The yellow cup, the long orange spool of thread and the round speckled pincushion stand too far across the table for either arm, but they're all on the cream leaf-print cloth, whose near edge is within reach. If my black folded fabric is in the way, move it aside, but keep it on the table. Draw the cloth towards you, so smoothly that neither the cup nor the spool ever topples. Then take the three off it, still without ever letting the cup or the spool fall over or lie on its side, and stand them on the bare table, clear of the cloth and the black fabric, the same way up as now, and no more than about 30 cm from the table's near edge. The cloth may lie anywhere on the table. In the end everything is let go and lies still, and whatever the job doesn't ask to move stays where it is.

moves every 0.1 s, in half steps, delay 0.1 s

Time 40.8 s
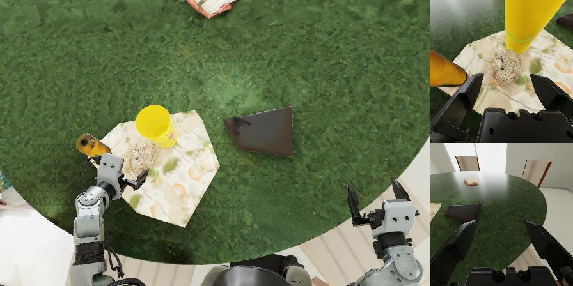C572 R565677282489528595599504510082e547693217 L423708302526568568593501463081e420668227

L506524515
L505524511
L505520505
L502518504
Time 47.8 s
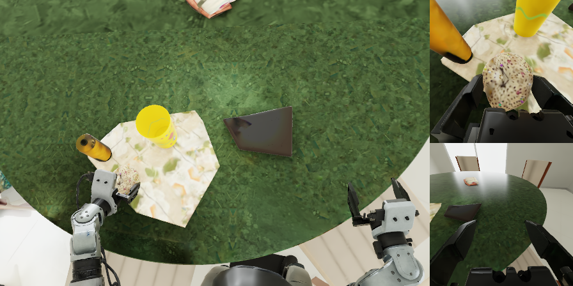C572 R565677282489528595599504510082e547693217 L416712292521569569596501471071e420669218

L483500476502496500490
L479498478
L473500479500496500490
L469502478500494502490
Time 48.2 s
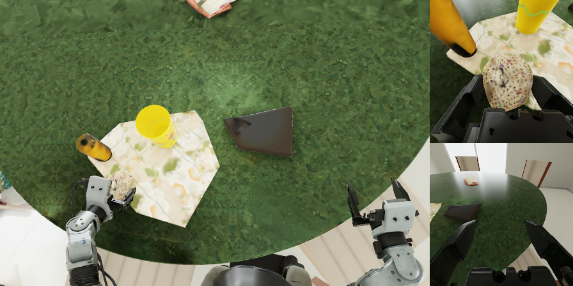C572 R565677282489528595599504510082e547693217 L413711288520568570596500472071e420668215

L465504476500494502490
L466504474500494502490
L464502474
L466504474
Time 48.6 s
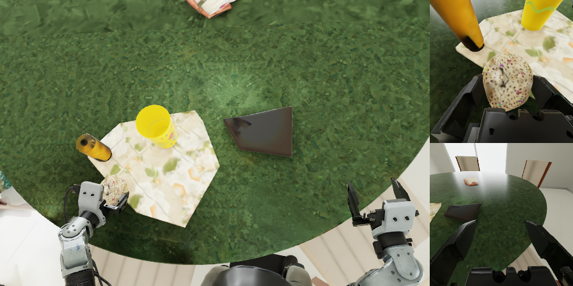C572 R565677282489528595599504510082e547693217 L409711285518568571597501475071e420668213

L469504478500496500490
L469504478498494500490
L467506478498494500490
L463506476498494500490
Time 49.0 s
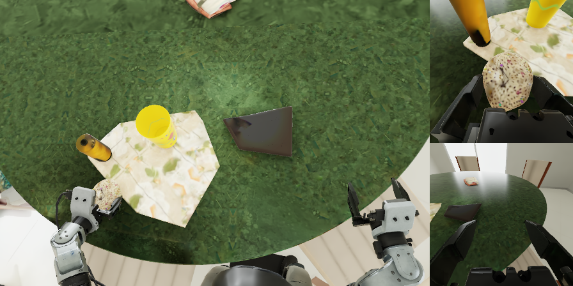C572 R565677282489528595599504510082e547693217 L404711282517568571597500476071e420667212

L463504478
L467504480
L469504482498496502490
L474504483
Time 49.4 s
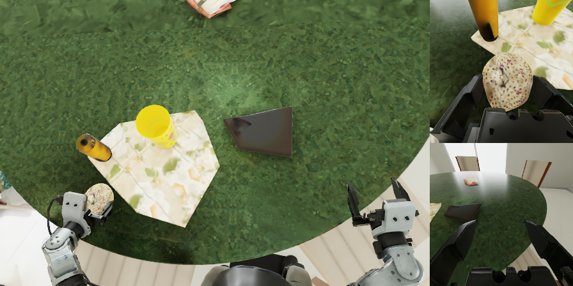C572 R565677282489528595599504510082e547693217 L400711280516568571598500478071e420667212

L476502485
L478502485
L482504488
L487508490498496502490
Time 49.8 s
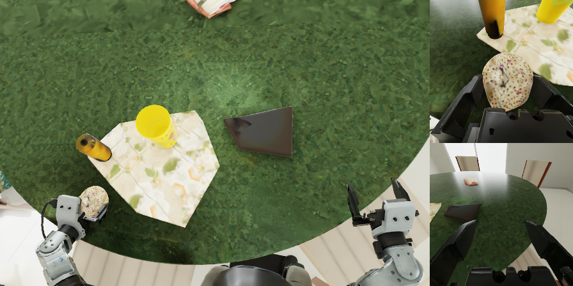C572 R565677282489528595599504510082e547693217 L396711278515568572598500479071e420667213

L489512489
L489516489
L488518487
L490520485
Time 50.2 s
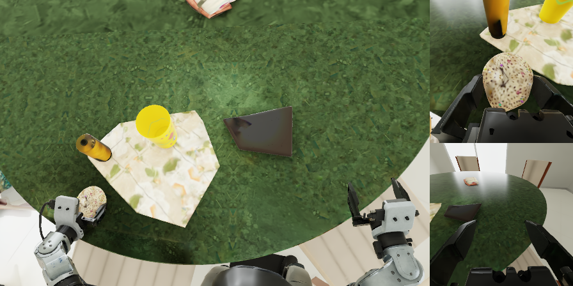C572 R565677282489528595599504510082e547693217 L395712278514568572598501480071e420667214

L490518485
L492518487
L492518487
L494516487
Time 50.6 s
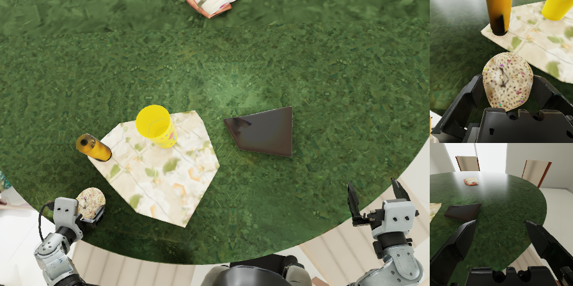C572 R565677282489528595599504510082e547693217 L394713278514568572598501480071e420668214

L494516487
L497518488
L497518490
L498520488
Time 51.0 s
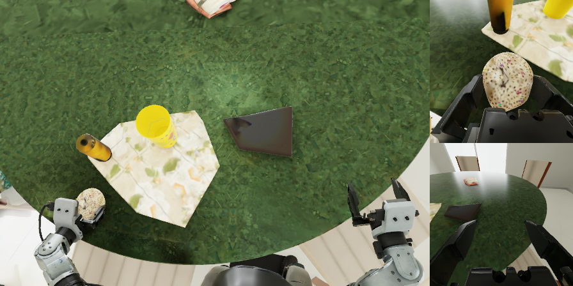C572 R565677282489528595599504510082e547693217 L393714278514567572598501480071e420669215

L498520488
L498520488
L499518490
L498516488
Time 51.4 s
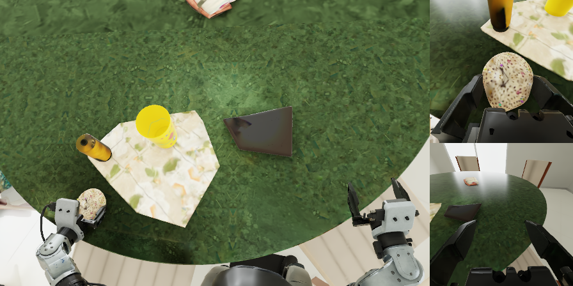C572 R565677282489528595599504510082e547693217 L393715277514568572598501481071e421669215

L501512490
L499510490
L501510490
L499510490
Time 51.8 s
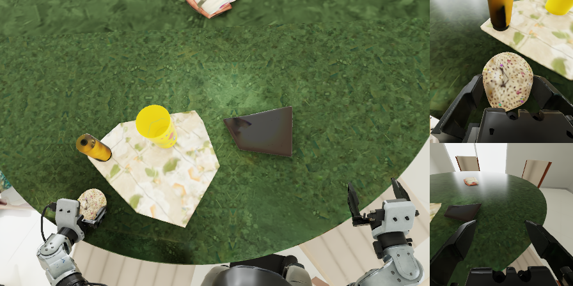C572 R565677282489528595599504510082e547693217 L393716277514568572598501481071e421670216

L499508492
L499506494
L499502496
hold
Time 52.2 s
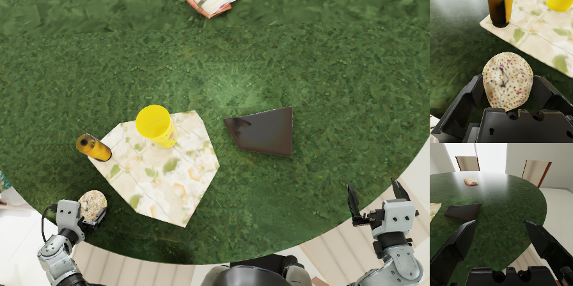C572 R565677282489528595599504510082e547693217 L393717276514569571598501481071e421670215

hold
hold
hold
L500500500500500500514
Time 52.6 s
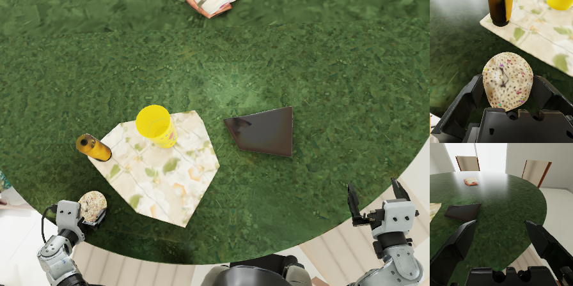C572 R565677282489528595599504510082e547693217 L393717276513569571598501481071e421670215

L500500500500500500512
L500498500500498500509
hold
L500476498
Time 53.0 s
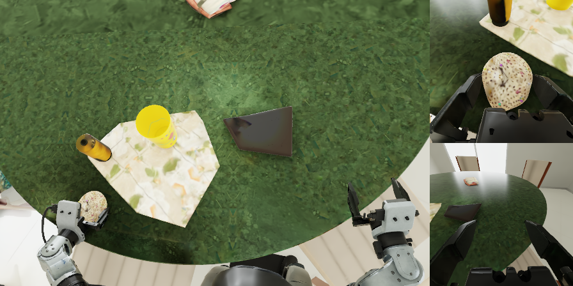C572 R565677282489528595599504510082e547693217 L393717276514569571598501480081e421669215

L498456496
L505434507506492499500
L511420523512484500500
L518436530516478500500
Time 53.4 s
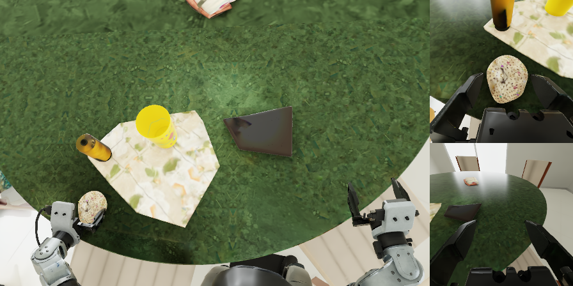C572 R565677282489528595599504510082e547693217 L393709276509569572599502485081e420666211

L518456532516474500500
L516472530514472502500
L511482521508482501500
L513484521508482501500
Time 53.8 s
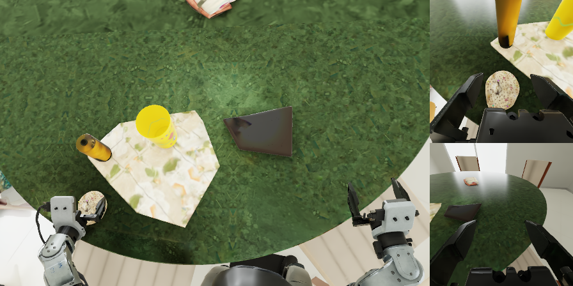C572 R565677282489528595599504510082e547693217 L396703280498563578600504500081e421667208

L511484523510478503500
L515482526512476502500
L515484526512474502500
L515484526512474502500
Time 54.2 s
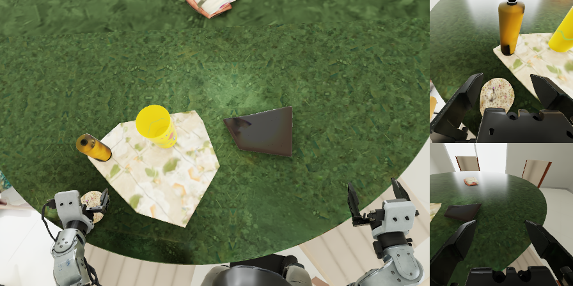C572 R565677282489528595599504510082e547693217 L397702284487559580599505512081e423670208

L517484524512474502500
L517486524510474503500
L519488524510474503500
L519488524508476503500
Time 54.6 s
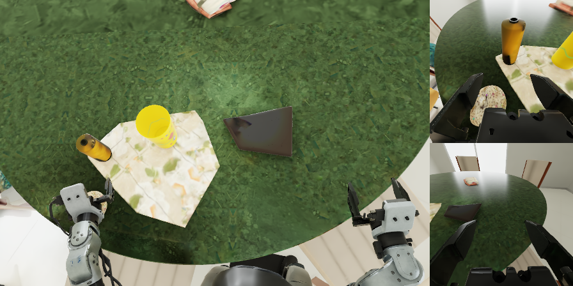C572 R565677282489528595599504510082e547693217 L400698290471551581595505531081e425677211

L519490522508478503500
L517490522508478503500e522536533
L516492518508480503500e524536531
L514492516504482503500
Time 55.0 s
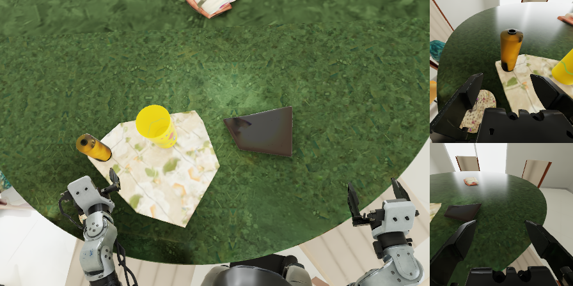C572 R565677282489528595599504510082e547693217 L402697294461546580591503542081e428682215

L507496509501490506500
L509496509502490504500
L509496511504490503500
L512490515506488503500
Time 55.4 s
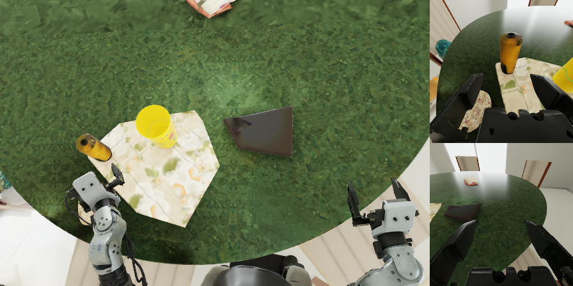C572 R565677282489528595599504510082e547693217 L403696296454544577587504550081e431685218

L510490515506490503500
L510490513506490503500
L510492513504492503500
L509490511504492503500
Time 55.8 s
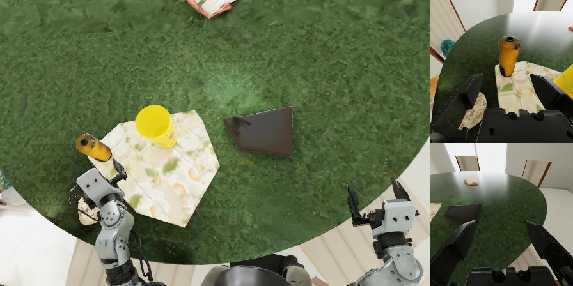C572 R565677282489528595599504510082e547693217 L404695298448541575583503556081e433688222

L509492509504496501500
L507494509504496501500
L505496511
L504496514504498501500
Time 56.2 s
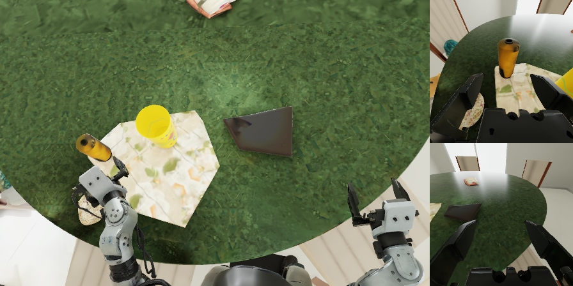C572 R565677282489528595599504510082e547693217 L405694299445540574581503559081e434688223

L502498512502496502500
L502498514
L502498514502496502500
L502498512
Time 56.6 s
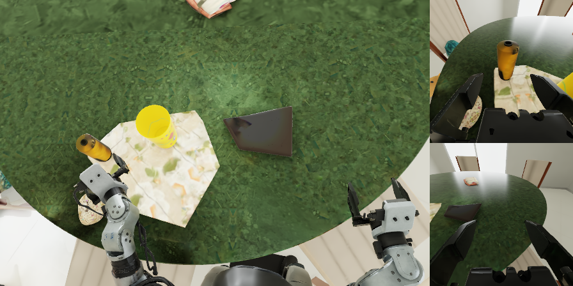C572 R565677282489528595599504510082e547693217 L404695301443539572579503561081e435689225

L503496512504498501500
L503498512504498501500
L503496512
L503496510
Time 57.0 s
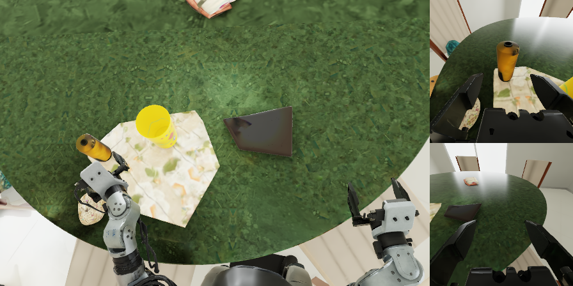C572 R565677282489528595599504510082e547693217 L404695302442538572578502562081e435689226

L505496507
L505494507
L507494507
L507494505
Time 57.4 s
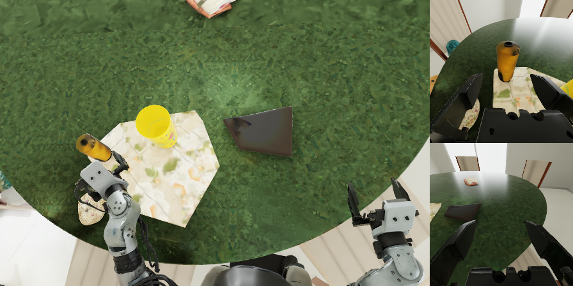C572 R565677282489528595599504510082e547693217 L404695302442538572578502563081e435689227

L504494503
L502496502
L502496502
hold
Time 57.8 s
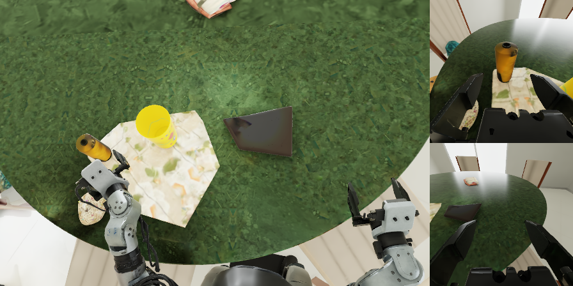C572 R565677282489528595599504510082e547693217 L404694303442537572578502562081e436689227

hold
hold
hold
L493506509
L486510518
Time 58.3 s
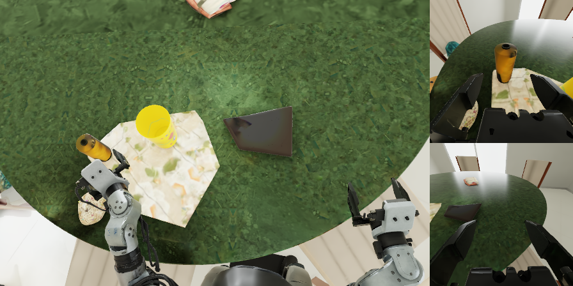C572 R565677282489528595599504510082e547693217 L404694303442537572578502562081e435689228

L479514523
L477514523498498502500
L478514521
L480512519
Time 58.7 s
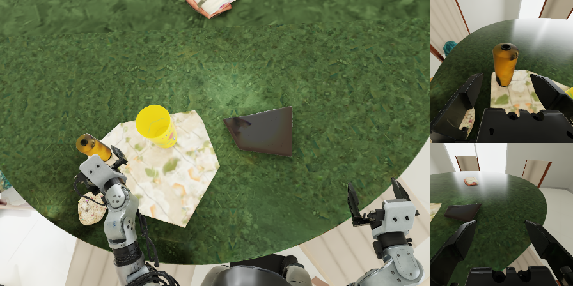C572 R565677282489528595599504510082e547693217 L402696307442537572578502562081e435688230

L482512516
L482508516
L484506516
L486506514
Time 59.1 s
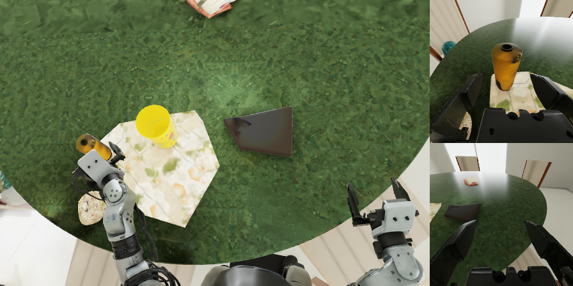C572 R564677282489528595599504510082e547693217 L399698310441538572578503562081e435687233

L488506514
L487504512
L487502512
L489502509
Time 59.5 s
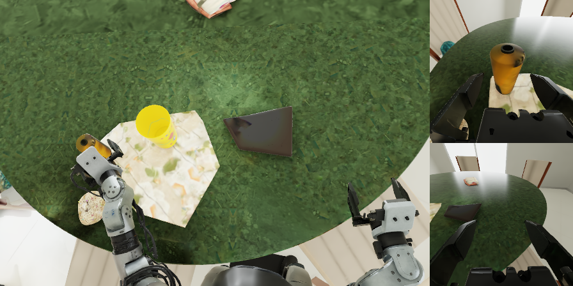C572 R564677282489528595599504510082e547693217 L397700312441538572578503562081e435686235

L491502509
L491500507
L491500507
L493500509
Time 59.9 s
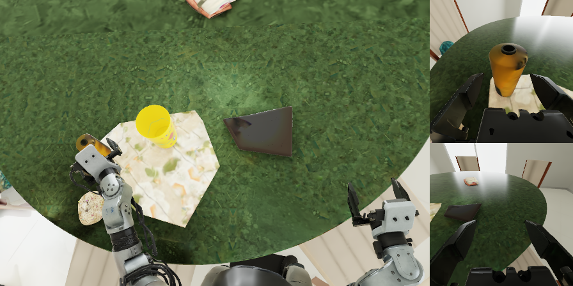C572 R564677282489528595599504510082e547693217 L396700313441538572578503563081e435686236

L493500509
L493498509
L491498507
L491500507
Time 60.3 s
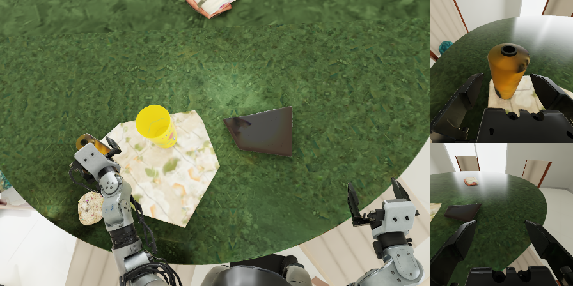C572 R564677282489528595599504510082e547693217 L395701314441538572578503563081e435685237

L491500509
L493500509
L493498509
L495498505
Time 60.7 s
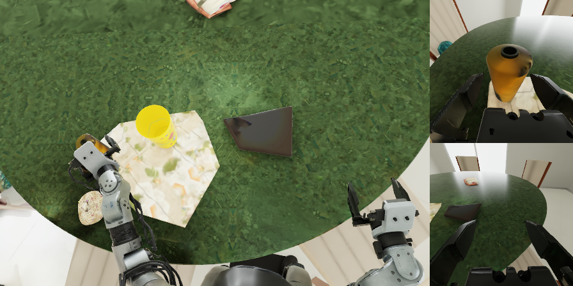C572 R564677282489528595599504510082e547693217 L394702316441538571578503563081e435685238

L496496502
L498494502
L498494502
L498494502
L498496502
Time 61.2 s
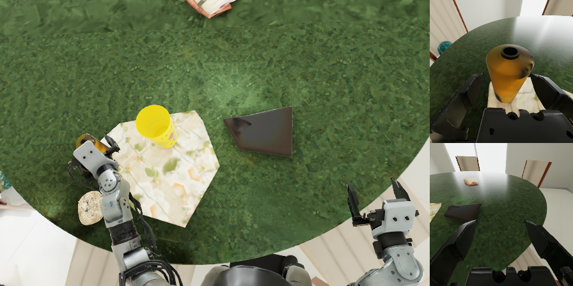C572 R564677282489528595599504510082e547693217 L394702316441538571578503563081e435685239

hold
hold
hold
L500500500500500500460
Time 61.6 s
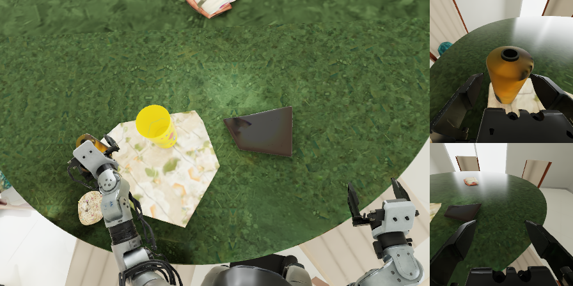C572 R564677282489528595599504510082e547693217 L394701316441537572578503563081e435684239

L500500500500500500460
L500500500500500500469
L500500500498500500488
L500500500500500500490
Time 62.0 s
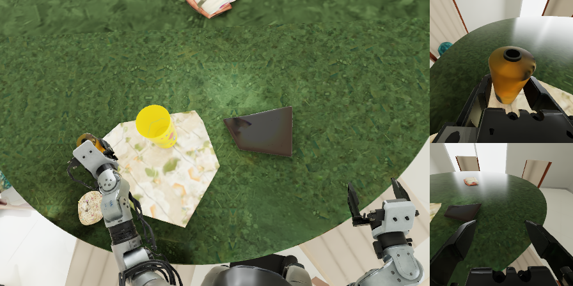C572 R564677282489528595599504510082e547693217 L394701316441537572578503563047e435684239

L500500500500500500491
L500500500500500498491
L500494500
L500486500
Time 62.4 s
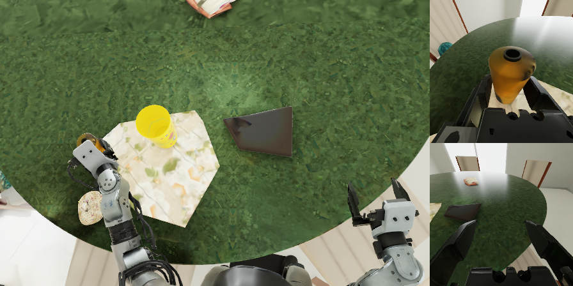C572 R564677282489528595599504510082e547693217 L394701316441538572578503562047e434684239

L500472500
L500458500
L500466502
L502482502
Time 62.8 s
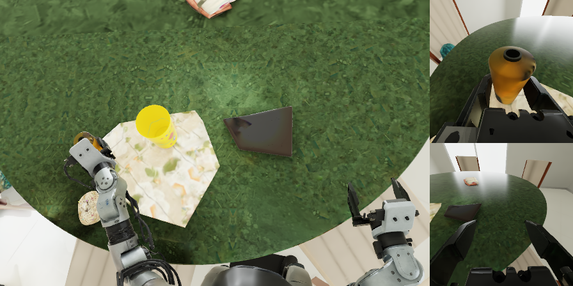C572 R564677282489528595599504510082e547693217 L393697316441538571578504563047e434683239

L502494502
L500494500
L500494500
L500494500
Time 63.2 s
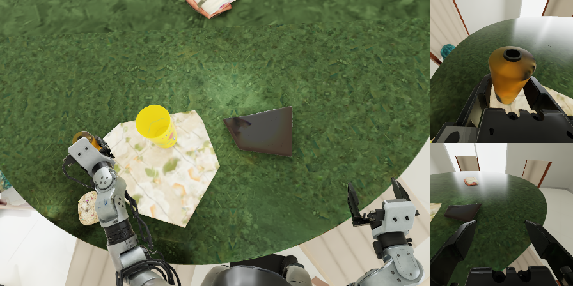C572 R564677282489528595599504510082e547693217 L394696316441538571578504562047e433683240

hold
hold
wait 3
L491500493
L482500484
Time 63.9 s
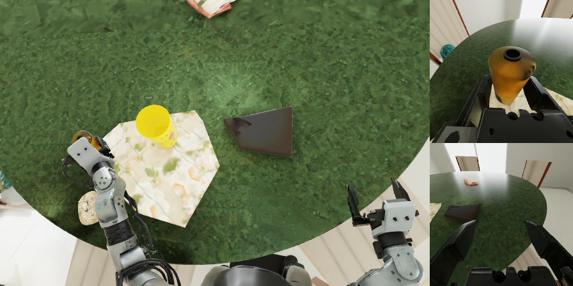C572 R564677282489528595599504510082e547693217 L393696316441538571578503563047e433683239

L477500479
L482498484
L482498484
L480498482
